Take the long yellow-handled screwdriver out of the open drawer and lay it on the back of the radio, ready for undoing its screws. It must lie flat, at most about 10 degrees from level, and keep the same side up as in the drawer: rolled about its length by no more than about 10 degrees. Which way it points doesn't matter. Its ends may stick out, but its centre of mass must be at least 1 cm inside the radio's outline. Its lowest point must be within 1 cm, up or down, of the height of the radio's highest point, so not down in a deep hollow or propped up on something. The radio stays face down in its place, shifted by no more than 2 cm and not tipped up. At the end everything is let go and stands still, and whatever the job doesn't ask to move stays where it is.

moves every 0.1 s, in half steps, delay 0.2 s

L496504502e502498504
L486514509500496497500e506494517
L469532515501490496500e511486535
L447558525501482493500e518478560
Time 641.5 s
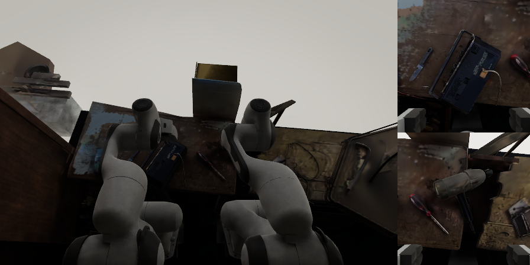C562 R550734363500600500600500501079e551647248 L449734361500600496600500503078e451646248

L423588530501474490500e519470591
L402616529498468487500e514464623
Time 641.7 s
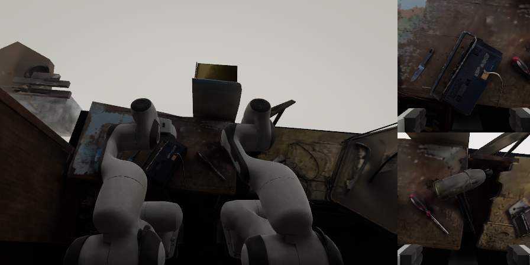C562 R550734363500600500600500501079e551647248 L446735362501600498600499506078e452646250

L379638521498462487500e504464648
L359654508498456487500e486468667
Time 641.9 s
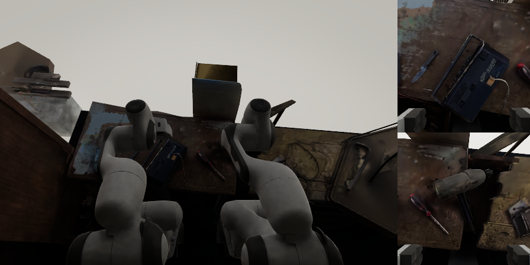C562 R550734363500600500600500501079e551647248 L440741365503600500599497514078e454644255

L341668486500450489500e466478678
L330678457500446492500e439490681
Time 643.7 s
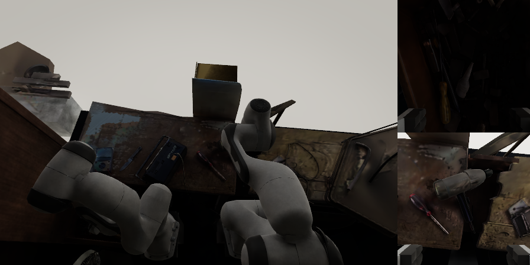C562 R550734363500600500600500501079e551647248 L383817285497599485535515593078e395666300

L527520465492496500500e469534493
L518510484
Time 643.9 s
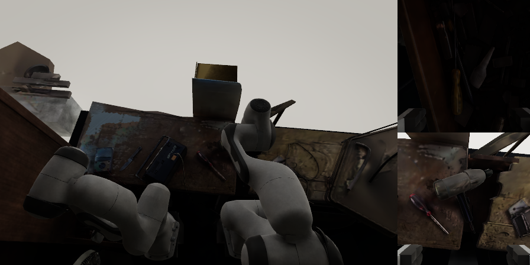C562 R550734363500600500600500501079e551647248 L385820278498598481531519593078e390670298

L512506492
L511504497
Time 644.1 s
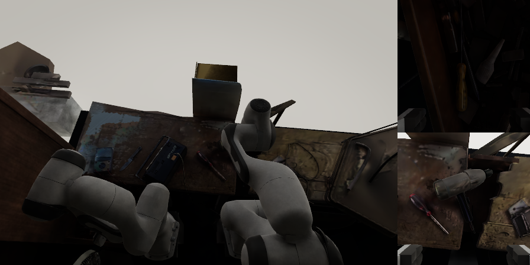C562 R550734363500600500600500501079e551647248 L386820277498598480530519593078e389671298

L511504497
L511506497
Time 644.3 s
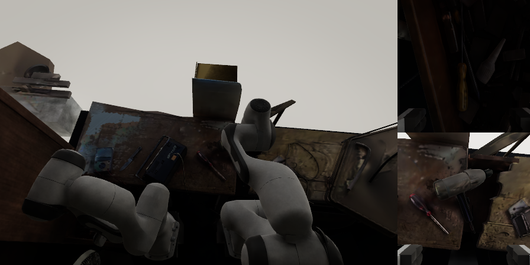C562 R550734363500600500600500501079e551647248 L386820277498598480530520593078e389672298

L511506497
L511506497
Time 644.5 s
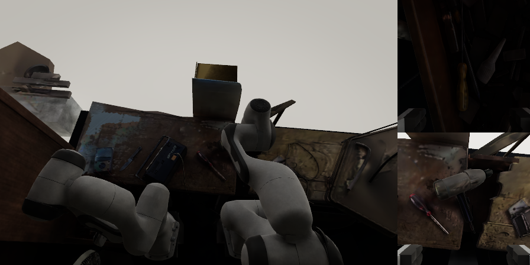C562 R550734363500600500600500501079e551647248 L386820277498598480530520593078e389672298

L508504497
L506502497
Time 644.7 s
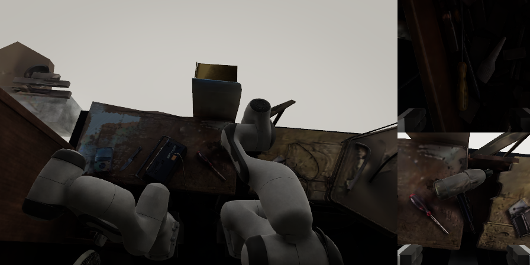C562 R550734363500600500600500501079e551647248 L387821277498598479530520593078e388672298

hold
hold
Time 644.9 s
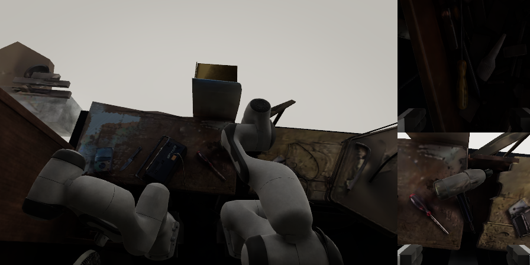C562 R550734363500600500600500501079e551647248 L388821276498598479531521593078e388673298

hold
hold
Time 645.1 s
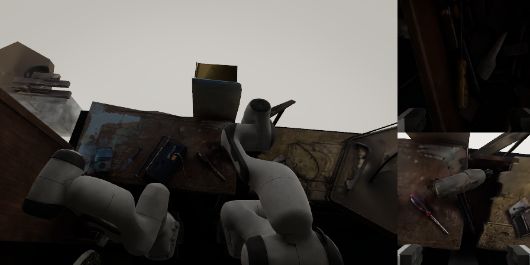C562 R550734363500600500600500501079e551647248 L388821276498598479531521593078e387674298

hold
hold
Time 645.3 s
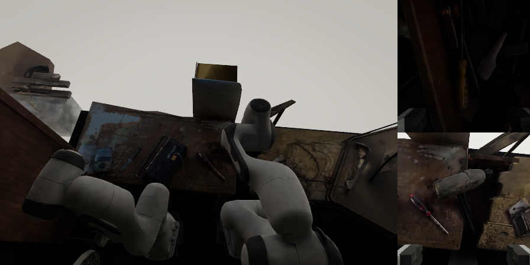C562 R550734363500600500600500501079e551647248 L388821276498598479531521593078e387674298

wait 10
L501526493496498496460
L505552483491498495460
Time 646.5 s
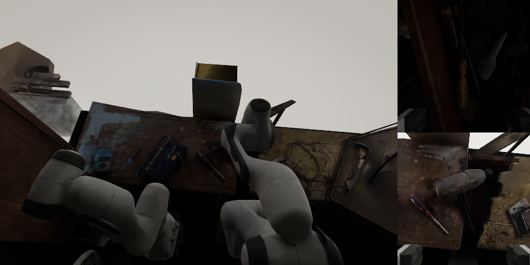C562 R550734363500600500600500501079e551647248 L388821276498598479531521593078e387674298

L505554483491498495466
L502572477488498495488
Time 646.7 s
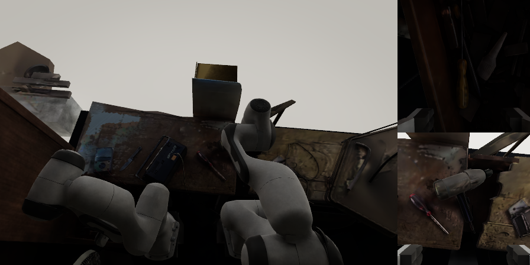C562 R550734363500600500600500501079e551647248 L388822276498598478531521593041e387674298

L498580473486498495508
L496582472484498496500
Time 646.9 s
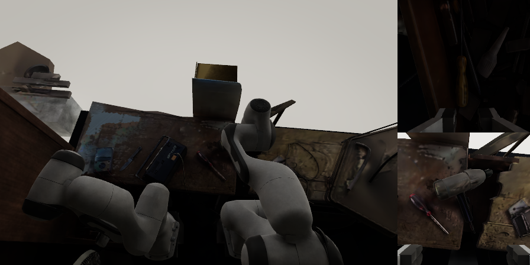C562 R550734363500600500600500501079e551647248 L389824275500597478531521593027e385677299

L493570475486500498500
L494564478487500499500
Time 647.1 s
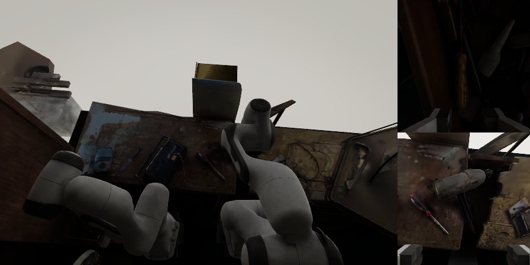C562 R550734363500600500600500501079e551647248 L390827274502597476530522593029e383680299

L492556479490500502500
L491552481492500500500
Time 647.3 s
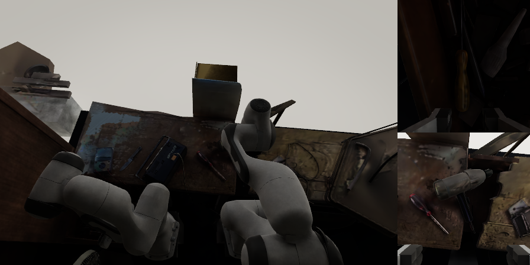C562 R550734363500600500600500501079e551647248 L390831273503597474530524592029e381685301

L491548481493500502500e481560526
L492542482493500502500
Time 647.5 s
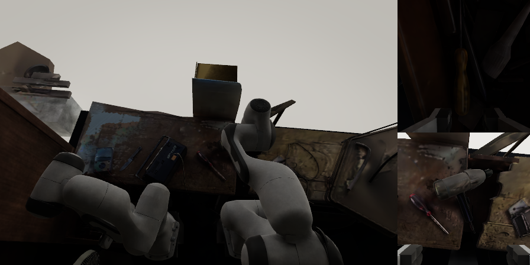C562 R550734363500600500600500501079e551647248 L390833273503596473531525592029e380688301

L492540485
L494540486
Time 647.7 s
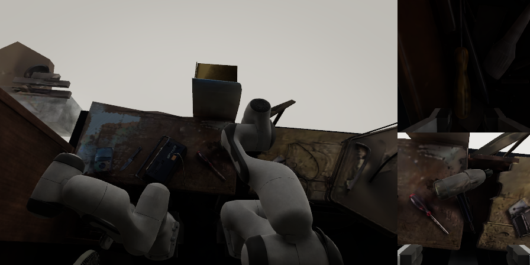C562 R550734363500600500600500501079e551647248 L390835272503596473531525592029e379690302

L494544489
L494542489
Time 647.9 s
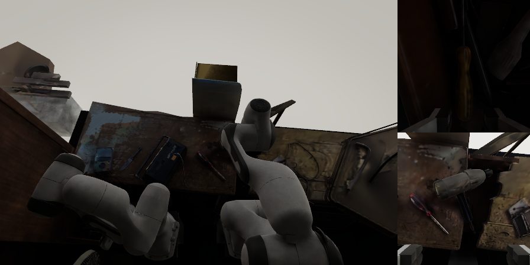C562 R550734363500600500600500501079e551647248 L390836271503596472531526592029e378691302

L494536489
L493532490
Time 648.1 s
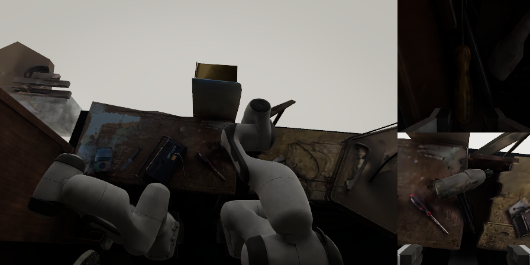C562 R550734363500600500600500501079e551647248 L390837271503596472531526591029e378693302

L493528490
L491526492
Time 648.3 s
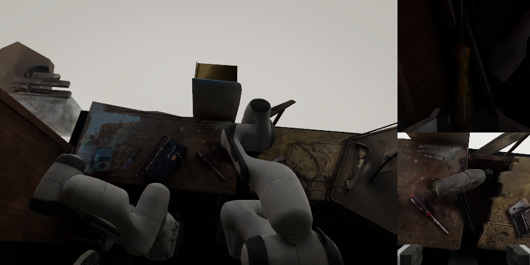C562 R550734363500600500600500501079e551647248 L390838271503596472531526591029e377694302

L493524490
L494522492
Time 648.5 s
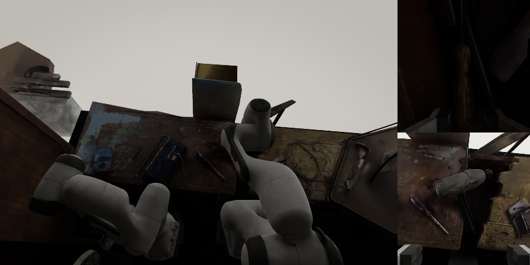C562 R550734363500600500600500501079e551647248 L390838271503596472531526591029e377694302

L497518494
L500510500
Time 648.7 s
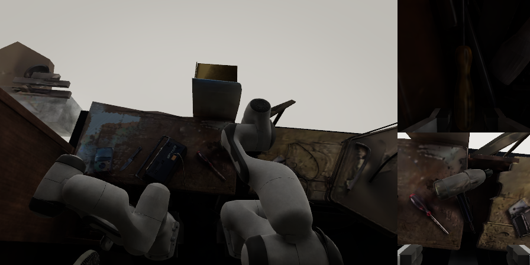C562 R550734363500600500600500501079e551647248 L389840270502596471530527591029e377696303

L500504503
hold
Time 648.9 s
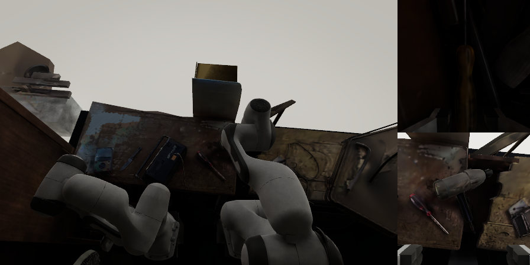C562 R550734363500600500600500501079e551647248 L389841269502595470530528591029e376698304

L499494501
L499494499
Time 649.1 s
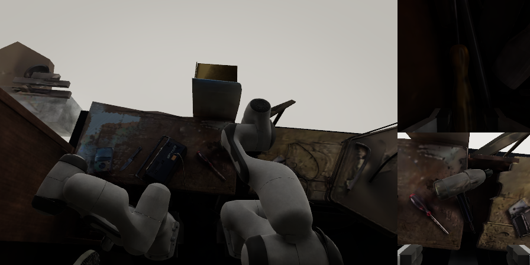C562 R550734363500600500600500501079e551647248 L389842270502595470531528591029e376699305

L499494499
L500494500
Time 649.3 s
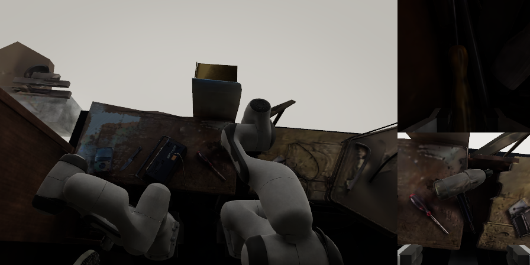C562 R550734363500600500600500501079e551647248 L389842270502595470531528591029e376699305

L499494501
L499494501
L499494501
L499494501
L499494501
L499494501
L500494500
L500494500
L503494500
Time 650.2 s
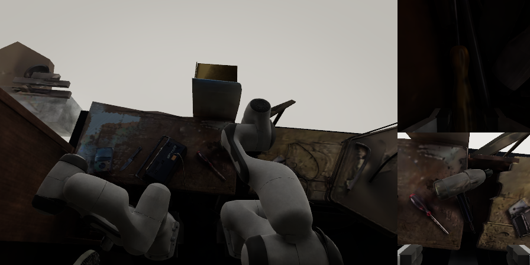C562 R550734363500600500600500501079e551647248 L389842270501595470531528591029e376699305

L504496501
L506496503
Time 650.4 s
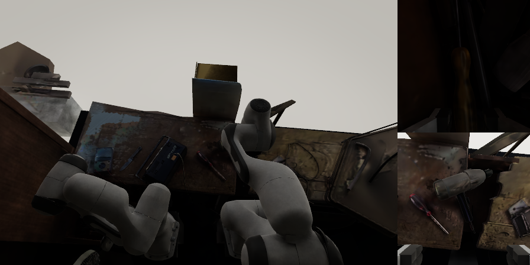C562 R550734363500600500600500501079e551647248 L388842269501595470530528591029e376698304

L507498501
L506498503
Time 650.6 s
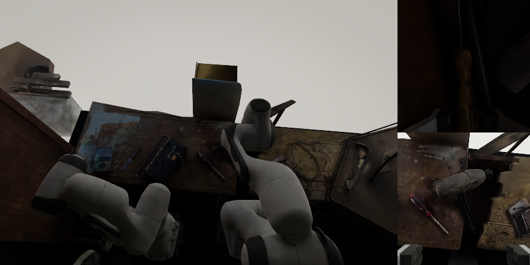C562 R550734363500600500600500501079e551647248 L388841269501595470530528591029e376698304

L506498503
hold
hold
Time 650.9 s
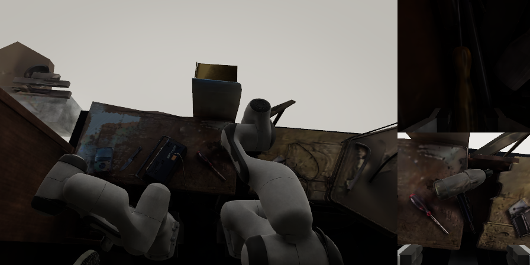C562 R550734363500600500600500501079e551647248 L389841269502595470530528591029e376698304

hold
hold
